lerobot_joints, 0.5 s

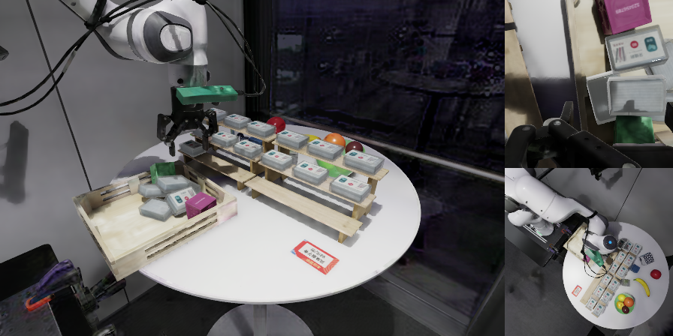R joints -2 11 12 -121 -1 126 -69, 530 97 136, -11 -2 -99, -98 14 11, 83. Camera 200 -490 453, 60 64 -49, 73 -69 -1
{"j1.pos": -1.6, "j2.pos": 10.5, "j3.pos": 11.8, "j4.pos": -120.9, "j5.pos": -1.4, "j6.pos": 125.7, "j7.pos": -69.5, "grip.pos": 99}

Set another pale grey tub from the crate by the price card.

{"j1.pos": -5.6, "j2.pos": 5.4, "j3.pos": 12.1, "j4.pos": -127.8, "j5.pos": 2.5, "j6.pos": 124.7, "j7.pos": -89.3, "grip.pos": 100}
